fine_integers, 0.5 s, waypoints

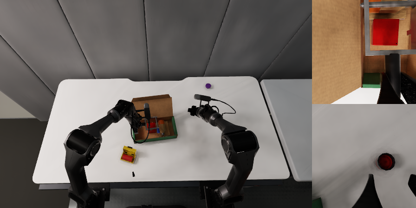R 435 -251 79, 50 -10 -86, -20 -98 -1, 57. L 346 91 97, 5 -20 -98, -99 -16 -1, 18. Camera -46 5 1025, 49 -1 -87, 0 -100 1
43531,-25079,7901,29692,-3072,8158,5660,34563,9066,9748,22941,-19499,2494,1778

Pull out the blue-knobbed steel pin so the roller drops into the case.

44188,-25746,7618,29586,-3588,7930,5782,34759,8762,9323,22490,-19833,2559,323
